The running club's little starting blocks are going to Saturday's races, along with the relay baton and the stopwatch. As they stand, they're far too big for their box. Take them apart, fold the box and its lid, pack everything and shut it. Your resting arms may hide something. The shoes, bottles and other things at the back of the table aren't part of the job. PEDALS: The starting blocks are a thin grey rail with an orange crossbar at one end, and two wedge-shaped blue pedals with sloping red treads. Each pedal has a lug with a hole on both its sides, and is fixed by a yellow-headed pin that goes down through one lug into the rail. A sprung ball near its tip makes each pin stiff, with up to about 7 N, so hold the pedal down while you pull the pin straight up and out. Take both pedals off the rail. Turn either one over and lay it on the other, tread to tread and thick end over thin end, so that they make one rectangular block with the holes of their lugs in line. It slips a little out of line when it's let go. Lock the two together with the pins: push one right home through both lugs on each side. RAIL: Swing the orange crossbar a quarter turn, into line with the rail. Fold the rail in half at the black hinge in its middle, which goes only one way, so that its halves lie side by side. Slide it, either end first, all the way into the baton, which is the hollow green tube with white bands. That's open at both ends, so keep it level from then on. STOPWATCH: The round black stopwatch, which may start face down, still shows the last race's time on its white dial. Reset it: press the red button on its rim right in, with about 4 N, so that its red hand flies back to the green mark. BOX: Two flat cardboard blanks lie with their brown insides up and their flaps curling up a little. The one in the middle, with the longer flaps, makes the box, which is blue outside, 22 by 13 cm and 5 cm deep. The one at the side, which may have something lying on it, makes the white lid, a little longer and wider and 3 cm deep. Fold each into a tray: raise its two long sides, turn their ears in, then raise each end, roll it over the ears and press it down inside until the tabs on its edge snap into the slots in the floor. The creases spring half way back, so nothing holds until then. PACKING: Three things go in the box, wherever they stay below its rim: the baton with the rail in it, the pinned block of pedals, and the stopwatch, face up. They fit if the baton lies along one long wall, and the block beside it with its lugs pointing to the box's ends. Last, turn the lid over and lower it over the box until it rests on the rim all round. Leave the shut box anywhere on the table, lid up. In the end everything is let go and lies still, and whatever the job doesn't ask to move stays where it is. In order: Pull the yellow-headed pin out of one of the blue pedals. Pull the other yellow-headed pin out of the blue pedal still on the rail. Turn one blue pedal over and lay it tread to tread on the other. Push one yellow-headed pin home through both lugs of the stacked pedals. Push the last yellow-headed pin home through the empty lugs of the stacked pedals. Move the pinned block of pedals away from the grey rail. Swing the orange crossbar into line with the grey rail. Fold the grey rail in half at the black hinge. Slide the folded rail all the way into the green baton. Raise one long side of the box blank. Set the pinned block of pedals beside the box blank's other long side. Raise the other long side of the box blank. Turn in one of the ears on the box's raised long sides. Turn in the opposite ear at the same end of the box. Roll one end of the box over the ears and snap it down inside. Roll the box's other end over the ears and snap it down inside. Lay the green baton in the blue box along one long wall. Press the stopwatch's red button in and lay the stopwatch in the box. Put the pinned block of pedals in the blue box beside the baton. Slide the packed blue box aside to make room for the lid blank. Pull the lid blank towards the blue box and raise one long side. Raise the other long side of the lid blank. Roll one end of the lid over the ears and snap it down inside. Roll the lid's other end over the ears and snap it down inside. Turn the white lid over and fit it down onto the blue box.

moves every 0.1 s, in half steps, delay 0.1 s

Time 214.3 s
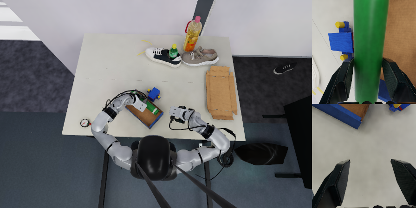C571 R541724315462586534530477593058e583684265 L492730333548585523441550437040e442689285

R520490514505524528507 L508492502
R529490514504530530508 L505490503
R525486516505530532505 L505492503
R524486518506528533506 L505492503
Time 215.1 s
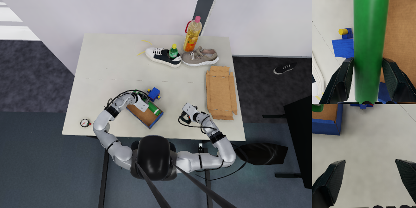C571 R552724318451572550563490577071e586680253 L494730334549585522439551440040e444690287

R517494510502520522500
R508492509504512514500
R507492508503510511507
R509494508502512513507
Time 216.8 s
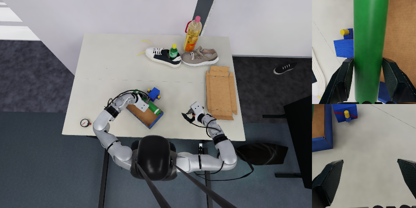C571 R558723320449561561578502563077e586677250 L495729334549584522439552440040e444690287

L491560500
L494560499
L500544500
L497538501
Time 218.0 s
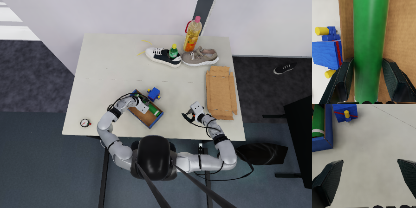C571 R558723320449561561578502563077e586677250 L494745335551583522441552438040e446697287

L497516496
L497512496
L498510495
L498508495
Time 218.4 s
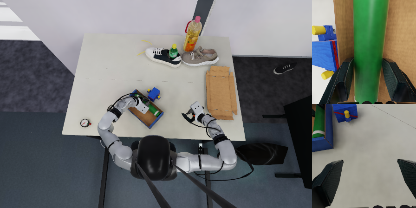C571 R558723320449561561578502563077e586677250 L494746335550583522441552438040e447697288

L499508493
L499508493
L500506496
L499504497
L499504497
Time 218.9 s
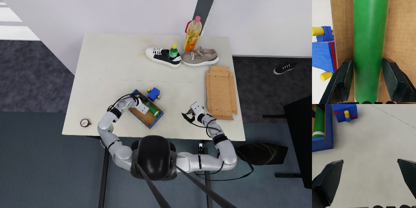C571 R558723320449561561578502563077e586677250 L494747335550584522441552438040e447698288

L499504497
L499504497
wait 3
L497502496
L497502496497500501514
L496502495498500499507
L484480491498500499505
L474458490
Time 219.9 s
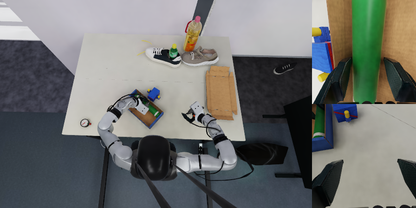C571 R558723320449561561578502563077e586677250 L494747334550584521440551438047e446697287

L476432489
L486416492
L492428498
L495428497
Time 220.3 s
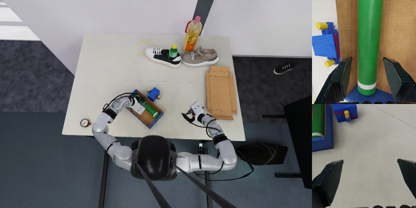C571 R558723320449561561578502563077e586677250 L488738332548585520439549438046e441692284

L493420496
L490420497
L477450496498486487500
L464474498493474480500
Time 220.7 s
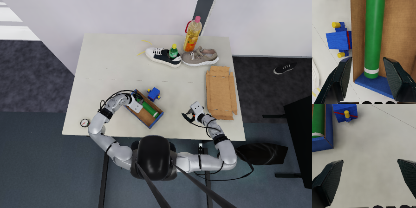C571 R558723320449561561578502563077e586677250 L486727331549585520440549437046e439687282

L453484499491466475500
L453484501492464473500
L451484502492462473500
L452484503492462473500
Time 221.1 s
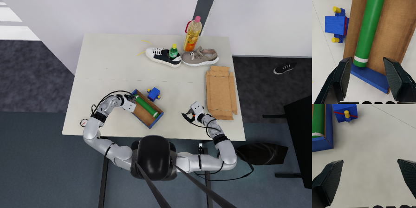C571 R558723320449561561578502563077e586677250 L476726330554581524460550423046e434686276

L452484503492464473500
L450484504492462473500
L447484505492462473500
L445484504492462473500
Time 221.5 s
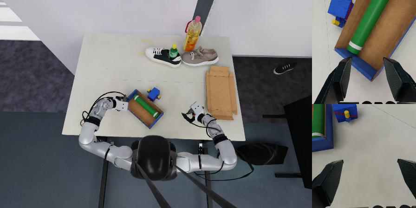C571 R558723320449561561578502563077e586677250 L467726328558575531485547413046e431685270

L444484505492462473500
L444484505493460475500
L442486504493460475500
L441488503491460475500
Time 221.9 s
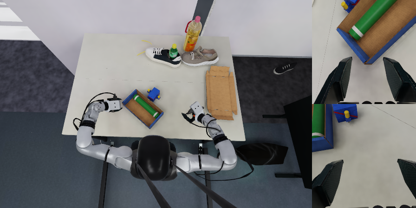C571 R558723320449561561578502563077e586677250 L458726328561570538511540409046e429683266

L438488504491460475500
L436488503492460477500
L436488499491460479500
L436490496491458479500
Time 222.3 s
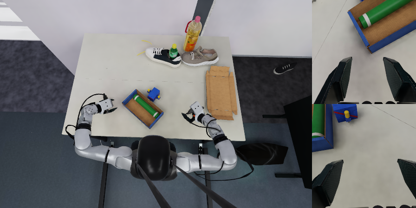C571 R558723320449561561578502563077e586677250 L448726328560565547536530412046e429682263

L431492491490458481500
L429492488489458482500
L425492483489458487505
L426494477487456490505
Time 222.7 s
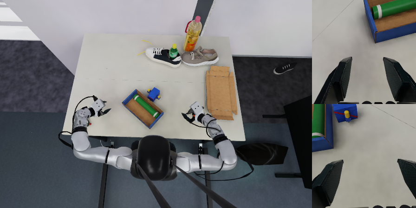C571 R558723320449561561578502563077e586677250 L437726325555563555558518421047e428681260

L424496468485456494507
L422498463485456498505
L422500456484458500508
L420500450484458505506
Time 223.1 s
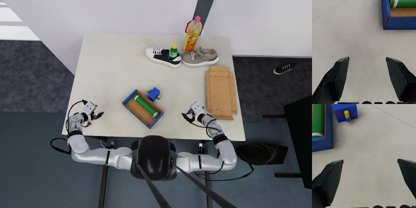C571 R558723320449561561578502563077e586677250 L425727319544567560576508435056e429677257

L442500465489470503500
L440498464488470505507
L434500458485466506506
L439498461487470507500
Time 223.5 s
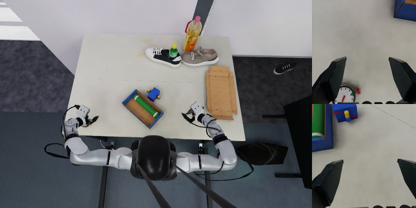C571 R558723320449561561578502563077e586677250 L417728313533573560586503449065e429673255

L437498460487468507506
L428500453484464507506
L436498459487470507500
L437504460487470507506
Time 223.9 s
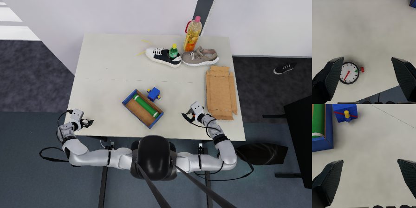C571 R558723320449561561578502563077e586677250 L408729306522579558593501464072e430672254

L437510460486470508505
L446510465489474508500
L462518478493484508500
L472524489497490505500
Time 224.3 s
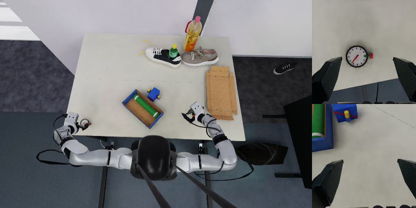C571 R558723320449561561578502563077e586677250 L401731301514583555597500476076e429673254

L477526492497492505500
L474520492499492506500
L477514492498494508500
L477512492500494509500
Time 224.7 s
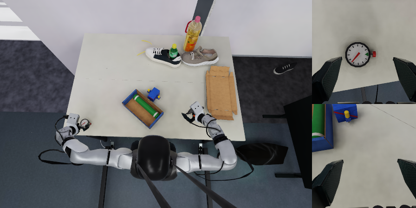C571 R558723320449561561578502563078e586677250 L400737301513583554597499478076e429676255

L477510492500494509500
L480510491499494506500
L481510494499494506500
L479506493499494506500
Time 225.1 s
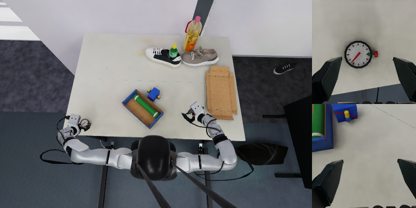C571 R558723320449561561578502563078e586677250 L400740301513583554598499478076e428678256

L480500491499494506500
L478494490499494506500
L480494491499496506500
L480494491499496506500
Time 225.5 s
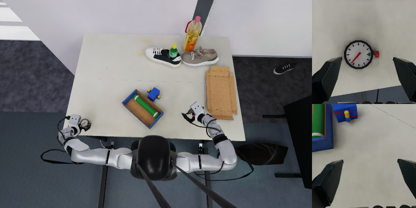C571 R558723320449561561578502563078e586677250 L400741301512583554598499479076e428679256

L480494491499496506500
L486494492500496504500
L491496495
L497498498
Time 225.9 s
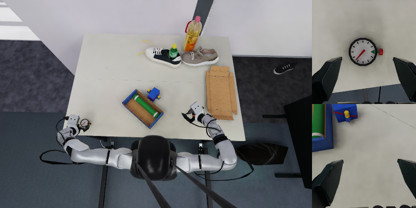C571 R558723320449561561578502563078e586677250 L398741300510584554598501480076e428679256

hold
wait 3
L499514506
L499526513
L496530516
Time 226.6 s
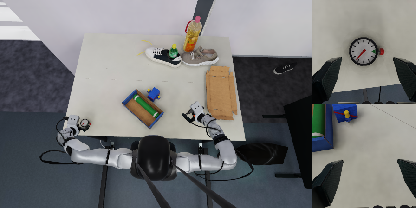C571 R558723320449561561578502563078e586677250 L398742301509584554598501481076e428679256

L498526512499498502500
L496520507
L499518506
L502518505
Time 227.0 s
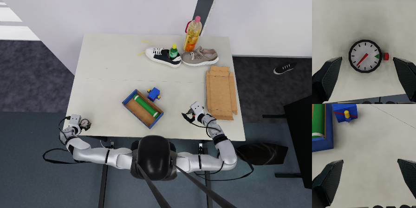C571 R558723320449561561578502563078e586677250 L397746302509584554598501482076e427683258

L500518504
L502518505
L500516504
L501512503
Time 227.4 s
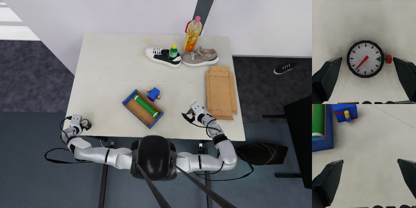C571 R558723320449561561578502563078e586677250 L398749303508584554598501483076e427686259

L500506500
hold
hold
L502502501500502500460
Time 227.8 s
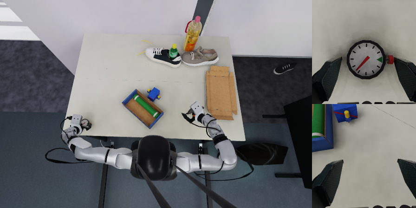C571 R558723320449561561578502563078e586677250 L397750303508584554598502483076e427687259

L502502501500502500460
L502502501500502500460
L502502501500502500460
L500502500500500500460
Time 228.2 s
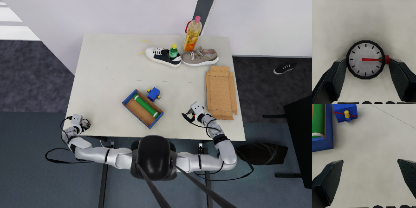C571 R558723320449561561578502563078e586677250 L397750304508584554598502482059e427687259

L503502499500500500460
hold
hold
hold
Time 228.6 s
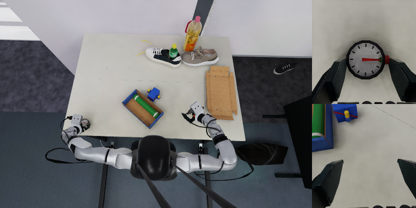C571 R558723320449561561578502563078e586677250 L397750304508583555598503482059e427687259

hold
hold
hold
hold
hold
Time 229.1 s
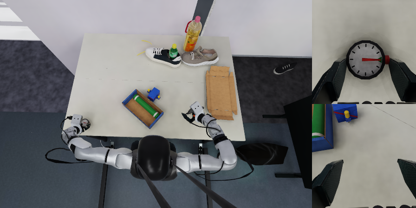C571 R558723320449561561578502563078e586677250 L397750304508583555598503482059e428686259

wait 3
L508464511
L514424524501502498490
L539426536504508497490
L552448538507510499490
L566470537508514498490
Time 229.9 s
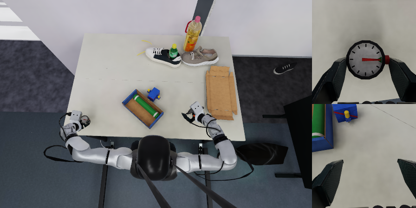C571 R558723320449561561578502563078e586677250 L402741307510583555598501480059e428679257

L569468544511514497490
L570468546513514498490
L573468546513514498490
L548474534510510499490
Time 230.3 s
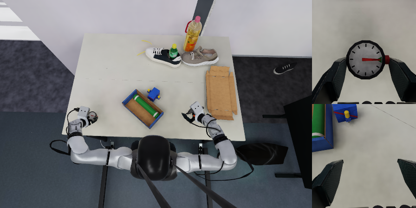C571 R558723320449561561578502563078e586677250 L414737313517581556596499472059e429675256

L548472534512510500490
L556468539513510501490
L574464544515514497490
L579466540515514497490
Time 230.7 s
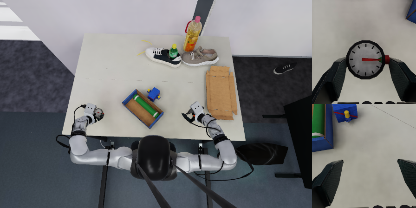C571 R558723320449561561578502563078e586677250 L424735317522579558594499467059e429674255

L579468535515514497490
L581468532516514495490
L583468528517514494490
L586470526517516494490
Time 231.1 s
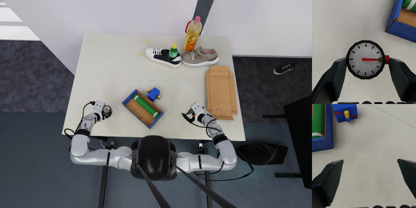C571 R558723320449561561578502563078e586677250 L437732321528575560591499459059e429674255

L586470523517516494490
L589472518517516494490
L592472513517516494490
L593474511518516492490
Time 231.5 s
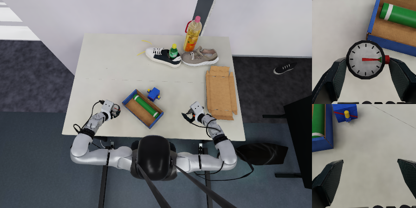C571 R558723320449561561578502563078e586677250 L451731322535571561587499451059e429674256

L591474505518516492490
L591476501518516492490
L593476497518518492490
L594478496518518492490
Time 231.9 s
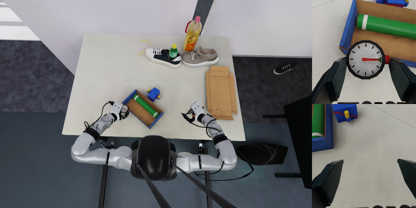C571 R558723320449561561578502563078e586677250 L465730321542567562583499444059e429676258

L595478494518518492490
L593478493519516495490
L563478499516512495490
L558478498515512497490
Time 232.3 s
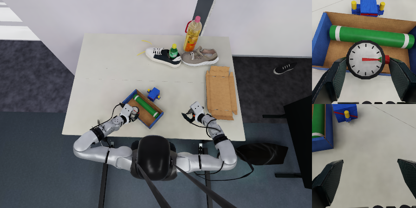C571 R558723320449561561578502563078e586677250 L480730318550561561578499437059e429680262

L558480498515512497490
L567480494516514495490
L555482496514510496490
L541482500513508498490
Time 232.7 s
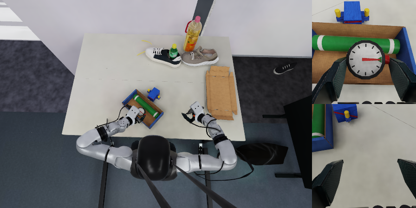C571 R558723320449561561578502563078e586677250 L490729316555558560574501433059e429685266

L529492502509506500490
L519500504506504501490
L516502504503504502490
L512500507
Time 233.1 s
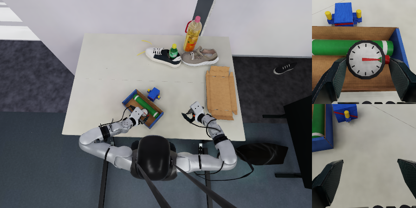C571 R558723320449561561578502563078e586677250 L494731315556558559572501431059e431688269

L512500507503504502490
L512498507
L514500508503502502490
L511494509506502501490
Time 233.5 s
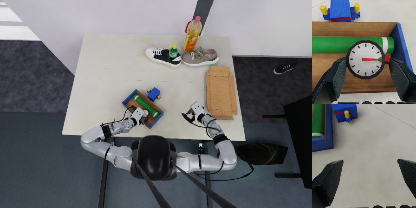C571 R558723320449561561578502563078e586677250 L495734315555561557571501430059e431690271

L509490508507502499490
L507484508508502498490
L508482509508502498490
L509482508506502497490
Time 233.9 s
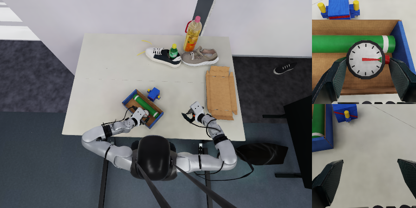C571 R558723320449561561578502563078e586677250 L495735315554562557571502430059e432691272

L509482508506502497490
L509486505506502497490
L507488504
L505492503
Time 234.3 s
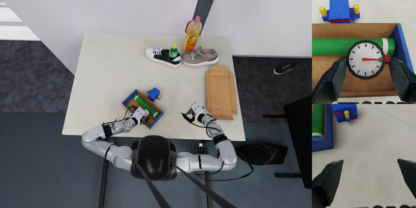C571 R558723320449561561578502563078e586677250 L496734316555560558571503430059e432691272

hold
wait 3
L497522498489500512490
L494546494476500523490
L491564492464498530490
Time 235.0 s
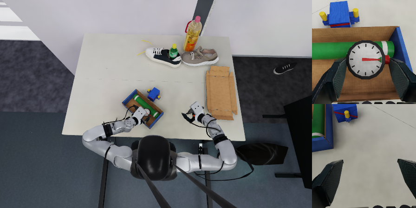C571 R558723320449561561578502563078e586677250 L497734317554561558570505429059e433691274

L488570489461496533490
L488564493464496530490
L489558496468496528490
L489550496475498520490
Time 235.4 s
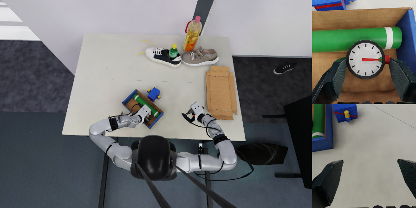C571 R558723320449561561578502563078e586677250 L498741318544576547569504428059e439693281

L483552490478498519490
L494530499488496509490
L506514506493498505490
L500508504494498503490
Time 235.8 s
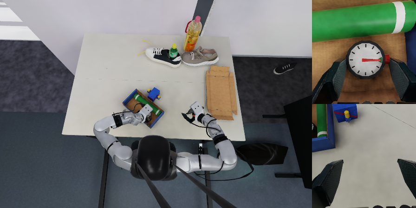C571 R558723320449561561578502563078e586677250 L497748317536585539569504428059e443695285

L497506501e503512499
L497504498e499512497
L497502496
L497504496
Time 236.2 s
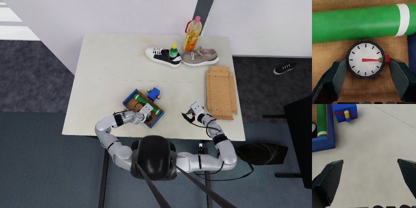C571 R558723320449561561578502563078e586677250 L498749318535585538570503429059e444696286

L497504496
L497502496
L497502496499500502514
L497502496500500500514
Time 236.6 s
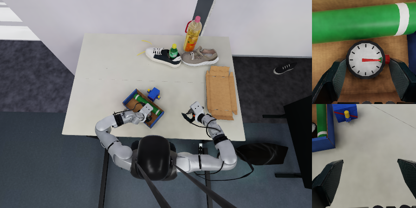C571 R558723320449561561578502563078e586677250 L498749318535586538570503428059e444697286

L499502497500500500511
hold
L503496504
L503496504
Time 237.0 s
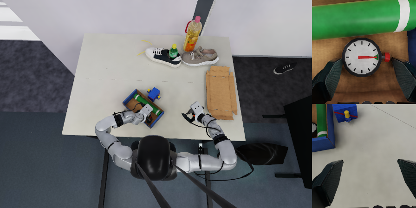C571 R558723320449561561578502563078e586677250 L497750317535586537570503428071e443697285

L501498503
L500480500509500492500
L497462498519500483500
L497454496524502477500
L505454496528504475500
L509450496528504475500
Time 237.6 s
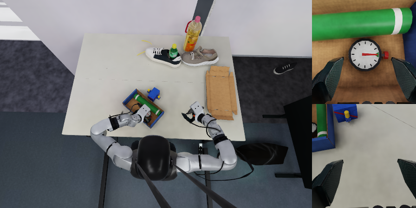C571 R558723320449561561578502563078e586677250 L496744317542578546571503430071e438695280

L507442499529502473500
L507436499528502475500
L505434498528502475500
L508454498519504483500
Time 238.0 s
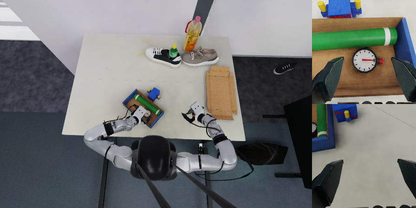C571 R558723320449561561578502563078e586677250 L496735317552563557572504430071e433693273

L505478498509502492500
L505496498
hold
hold
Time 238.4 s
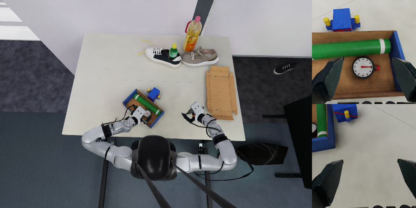C571 R558723320449561561578502563078e586677250 L497730317557556561571504430071e432691271

L498504499
hold
hold
hold
